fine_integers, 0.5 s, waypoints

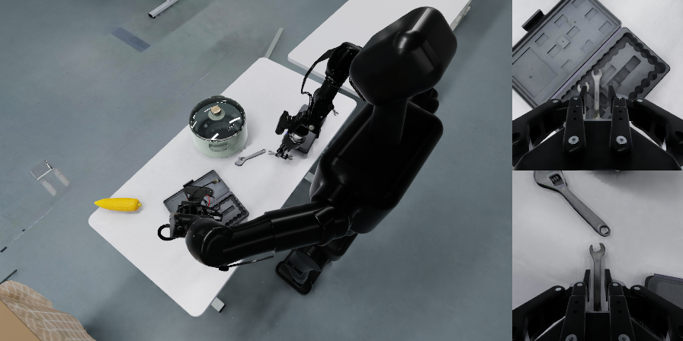R 357 -90 31, 36 16 -92, 41 -91 0, 20. L 361 319 87, 23 -34 -91, -84 -54 -1, 32. Camera -53 507 1113, 34 -37 -86, -75 -66 -1
35678,-9047,3144,-29284,-6268,-6017,2014,36118,31851,8721,25394,-13864,5530,3229

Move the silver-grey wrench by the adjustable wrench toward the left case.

35981,-8942,6520,-29239,-6332,-6143,0,36117,31848,8722,25404,-13869,5535,3360
